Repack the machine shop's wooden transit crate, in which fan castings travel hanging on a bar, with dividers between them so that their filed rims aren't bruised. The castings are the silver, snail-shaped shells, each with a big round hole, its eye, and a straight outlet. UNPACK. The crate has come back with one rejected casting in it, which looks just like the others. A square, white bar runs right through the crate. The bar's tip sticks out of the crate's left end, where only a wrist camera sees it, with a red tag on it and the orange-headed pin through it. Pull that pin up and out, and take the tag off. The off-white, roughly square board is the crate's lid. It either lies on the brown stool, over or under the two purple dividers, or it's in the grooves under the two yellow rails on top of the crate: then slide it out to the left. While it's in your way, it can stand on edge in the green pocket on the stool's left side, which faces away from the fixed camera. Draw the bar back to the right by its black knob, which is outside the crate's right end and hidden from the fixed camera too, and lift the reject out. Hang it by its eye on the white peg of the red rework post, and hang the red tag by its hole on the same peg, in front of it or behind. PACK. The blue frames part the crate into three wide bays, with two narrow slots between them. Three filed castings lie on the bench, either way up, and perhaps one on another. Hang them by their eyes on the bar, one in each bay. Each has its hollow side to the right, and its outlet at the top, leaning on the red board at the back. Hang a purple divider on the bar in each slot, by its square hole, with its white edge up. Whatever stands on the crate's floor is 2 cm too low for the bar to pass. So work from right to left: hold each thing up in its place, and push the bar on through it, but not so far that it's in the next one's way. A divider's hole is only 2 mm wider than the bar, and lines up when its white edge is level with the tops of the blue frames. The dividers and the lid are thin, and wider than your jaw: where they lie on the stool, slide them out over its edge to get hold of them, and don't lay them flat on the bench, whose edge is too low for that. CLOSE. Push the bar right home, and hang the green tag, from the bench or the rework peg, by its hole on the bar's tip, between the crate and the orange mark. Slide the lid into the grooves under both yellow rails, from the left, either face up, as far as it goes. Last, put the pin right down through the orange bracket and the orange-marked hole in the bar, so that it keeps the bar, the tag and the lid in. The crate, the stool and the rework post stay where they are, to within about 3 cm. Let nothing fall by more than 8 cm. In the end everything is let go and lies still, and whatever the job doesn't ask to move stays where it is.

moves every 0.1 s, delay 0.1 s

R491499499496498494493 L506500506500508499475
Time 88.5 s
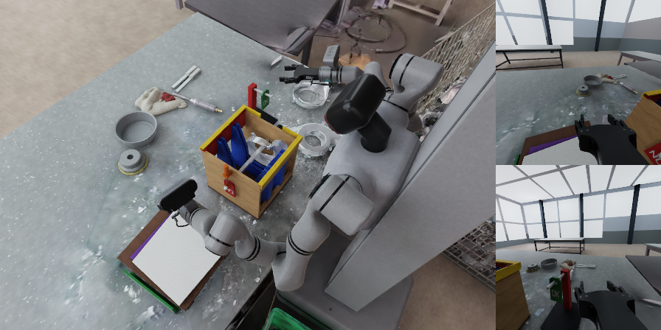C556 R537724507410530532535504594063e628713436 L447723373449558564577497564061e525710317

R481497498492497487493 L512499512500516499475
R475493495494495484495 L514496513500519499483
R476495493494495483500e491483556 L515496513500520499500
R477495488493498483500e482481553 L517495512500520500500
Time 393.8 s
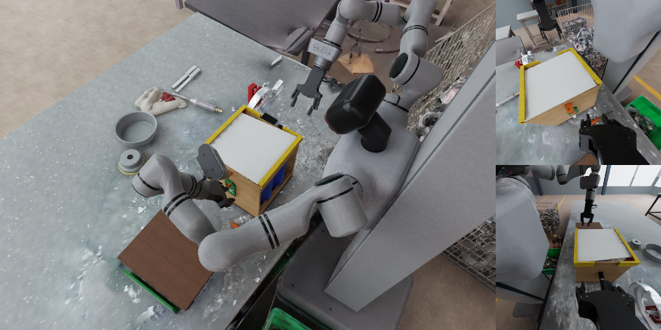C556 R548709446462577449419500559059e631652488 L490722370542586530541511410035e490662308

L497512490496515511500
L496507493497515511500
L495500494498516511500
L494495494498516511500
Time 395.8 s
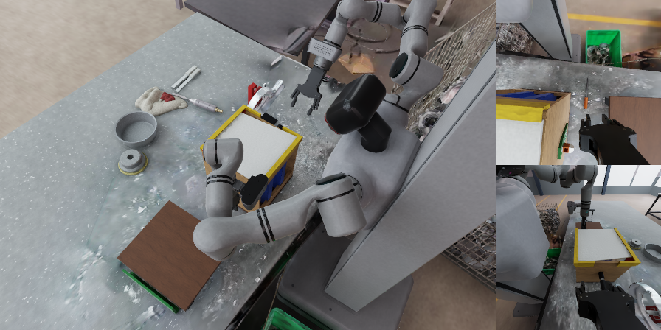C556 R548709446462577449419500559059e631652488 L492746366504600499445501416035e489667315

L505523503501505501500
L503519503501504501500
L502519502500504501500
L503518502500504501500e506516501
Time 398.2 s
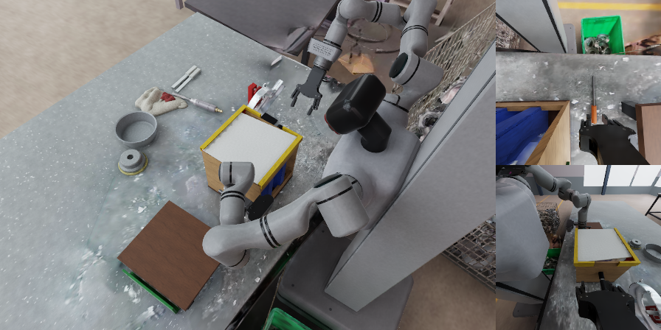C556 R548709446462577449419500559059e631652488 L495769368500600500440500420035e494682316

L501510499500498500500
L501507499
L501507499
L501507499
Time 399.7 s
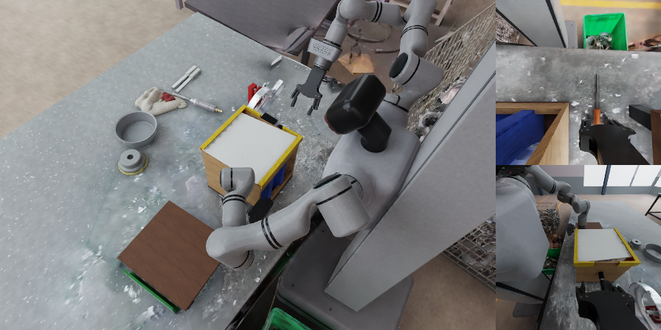C556 R548709446462577449419500559059e631652488 L495775368500600500441500419023e496685316

L501500500500500500477
L500499501500500500487
L500499501500500500487
L500499501500500500487
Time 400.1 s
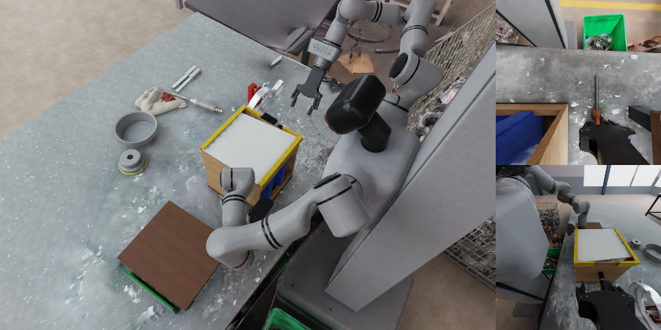C556 R548709446462577449419500559059e631652488 L495773368500600500441500419014e495683315

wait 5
L499481501
L498461501501501500490
L492449502505504500490
L488447501507506499490
L484446500508507499490
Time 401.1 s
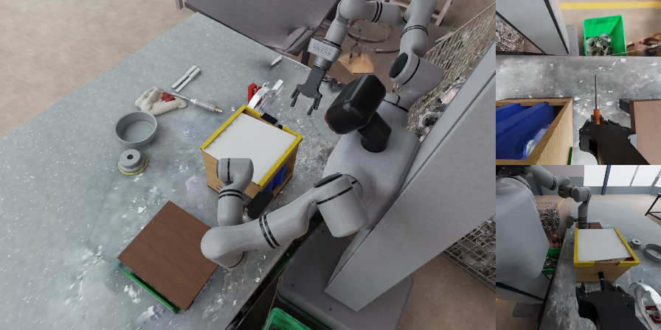C556 R548709446462577449419500559059e631652488 L493756370502600506437506422014e493676312

L484446501509508499490
L484446502510508499490
L485446502511508498490
L485449503512509498490
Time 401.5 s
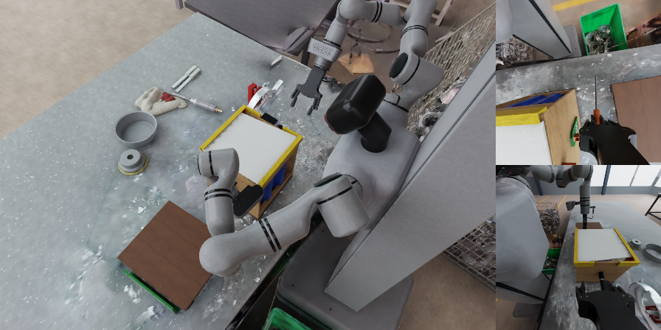C556 R548709446462577449419500559059e631652488 L488733372506598521427519434014e492665304

L486453504514509499490e506490485
L489463506515509499490e507500487
L493473507514510499490
L496481509514510499490
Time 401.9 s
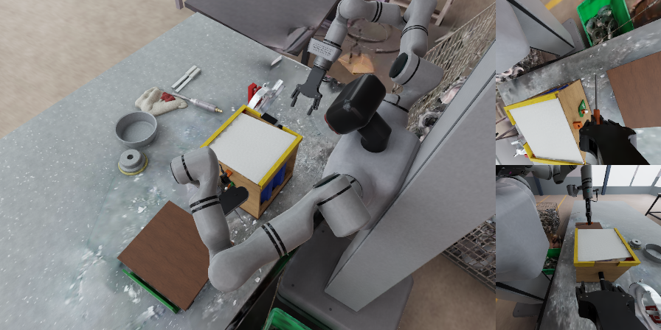C556 R548709446462577449419500559059e631652488 L483717375512591540418532452014e494662299

L497486510515510500490
L498492511516509500490
L499495512516509500490
L500494512516509501490
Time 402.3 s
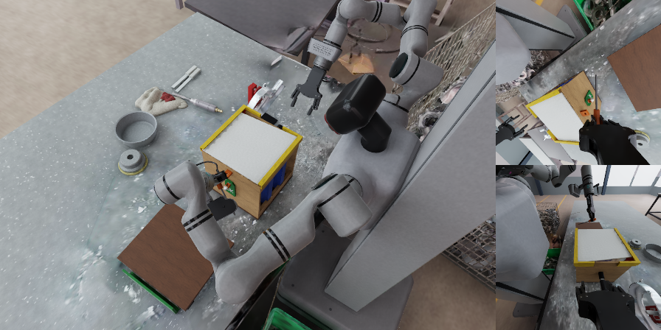C556 R548709446462577449419500559059e631652488 L482712380518581556412539473014e497667296

L500492512516509502490
L500490512516508502490
L500488512517508502490
L500484510517507503490
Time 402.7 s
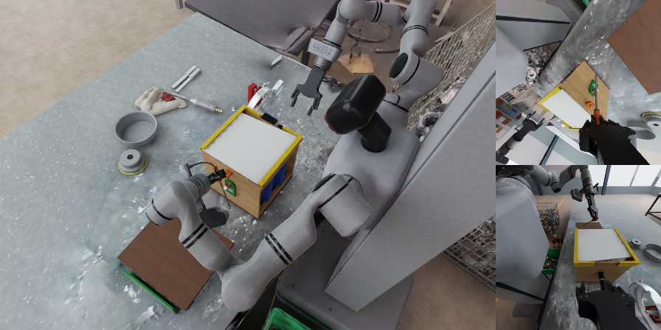C556 R548709446462577449419500559059e631652488 L482708385524566571408538495014e500674296

L501481509517507503490
L501479508517507503490
L501478508517506503490
L502477506517506504490
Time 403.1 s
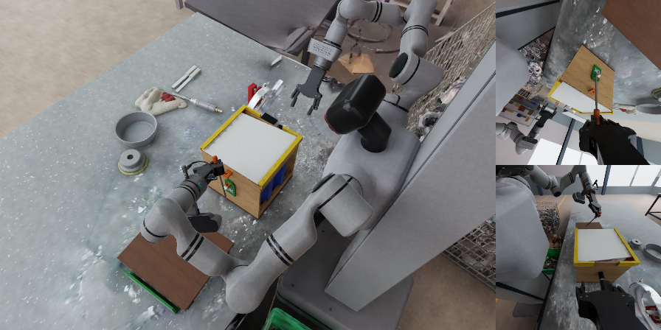C556 R548709446462577449419500559059e631652488 L482699388528549582406531514014e501680298

L503478505517505504490
L505480504517505504490e506519508
L506481503518505505490e507520510
L507484503518504505490
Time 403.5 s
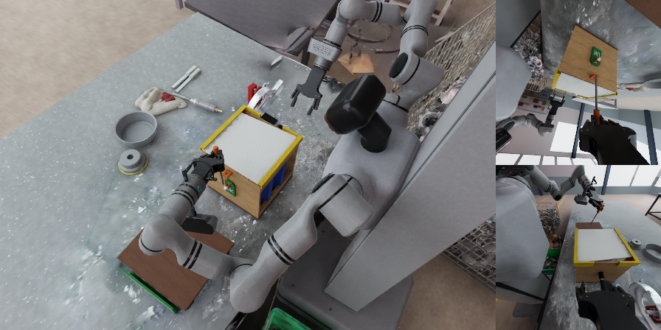C556 R548709446462577449419500559059e631652488 L484690390532530590406518528014e503686301

L508485502518504505490
L509490501517504505490
L509492501517504505490
L506502501511502502490
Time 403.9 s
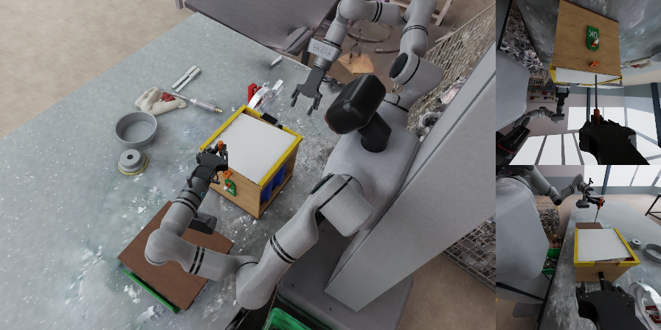C556 R548709446462577449419500559059e631652488 L487685391536510593407502536014e506692304

L503508502504500500490
L501510501
L500509501
L500508501
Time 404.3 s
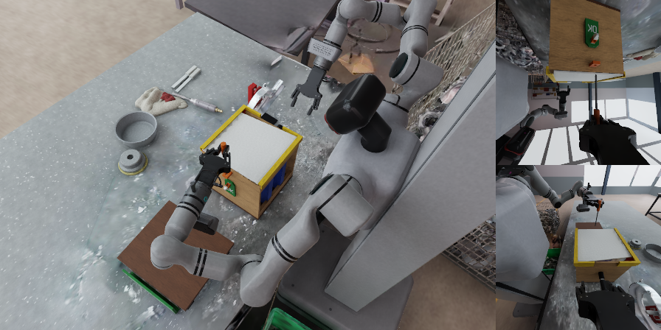C556 R548709446462577449419500559059e631652488 L488688391536506593407500536014e508695306

L501508501
L501509500501500500490
L500507500
L500504500
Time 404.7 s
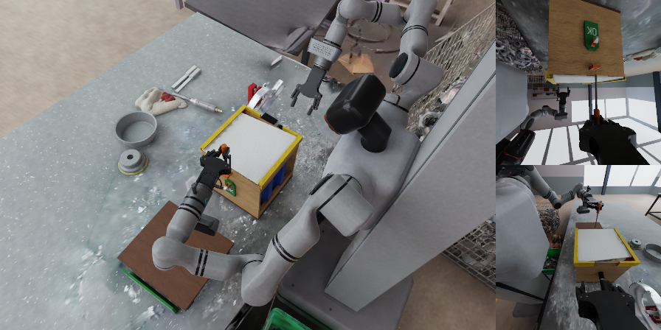C556 R548709446462577449419500559059e631652488 L488690391536505593407500536014e509696306

L500502500
L500502500
L500502500
hold
hold
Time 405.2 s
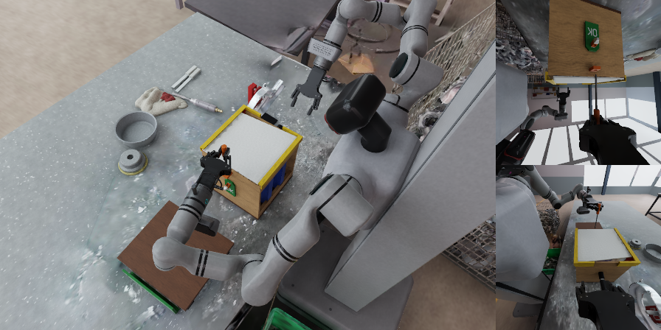C556 R548709446462577449419500559059e631652488 L488691391536505593407500536014e509696307

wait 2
L500504500499500499490
L500507501
L500509501
L500509500
L500509500
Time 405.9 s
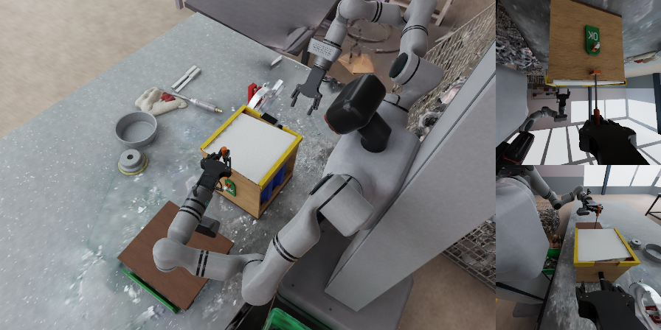C556 R548709446462577449419500559059e631652488 L488694392536506593407501536014e509697307

L500509500
L500514500
L500517500
L500520500
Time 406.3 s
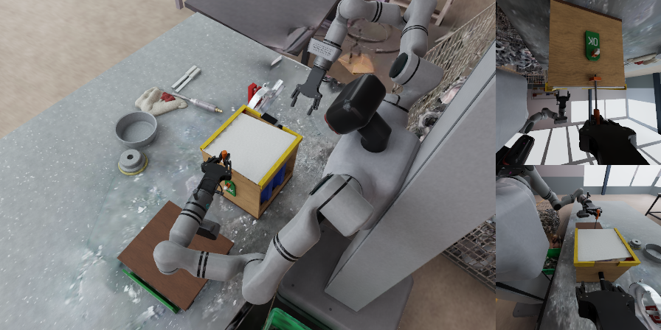C556 R548709446462577449419500559059e631652488 L488700391536506593407501536014e510698308

L501521500
L501519501
L501516501
L500512501
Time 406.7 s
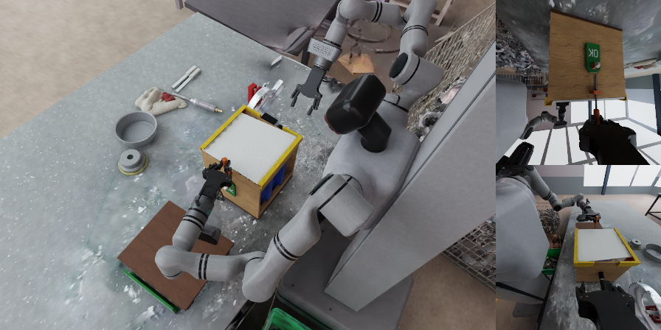C556 R548709446462577449419500559059e631652488 L488707391536506593407501536014e510699309

L500509501
L501507501
L501507500
L500508500
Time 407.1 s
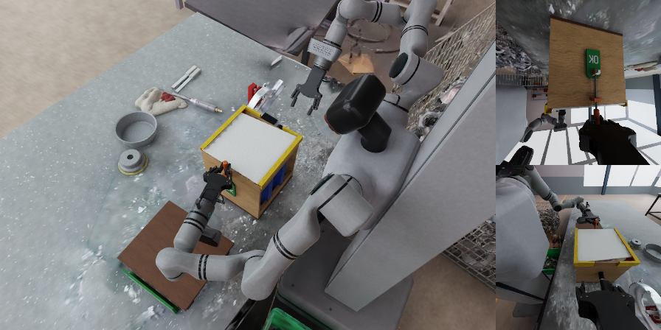C556 R548709446462577449419500559059e631652488 L488711391536506593407501536014e510699310

L500508500
L500506501
L500506501
L500507500
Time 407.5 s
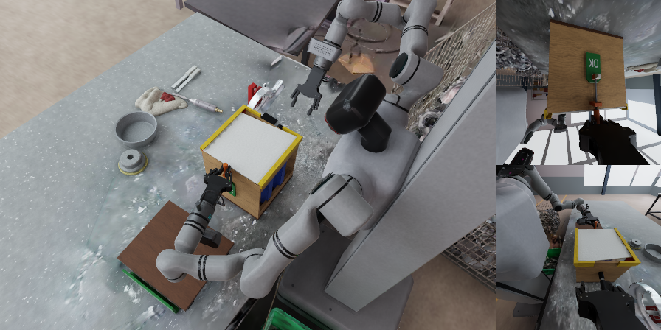C556 R548709446462577449419500559059e631652488 L488713392536506593407501536014e509699311

L500506500
L500505500
L500503500
hold
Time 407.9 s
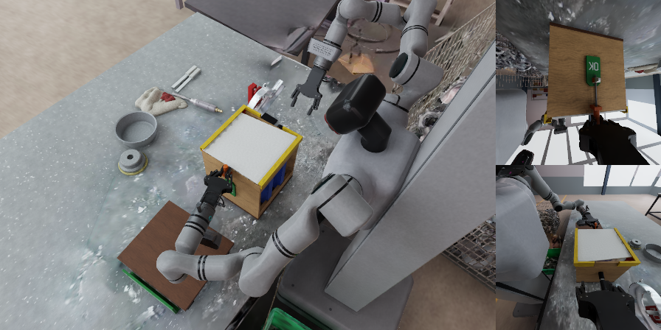C556 R548709446462577449419500559059e631652488 L488715392536505593407501536014e509698311

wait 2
L498501494499500500527
L495500487499500500527
L492495480500500500522
L491490481501500500506
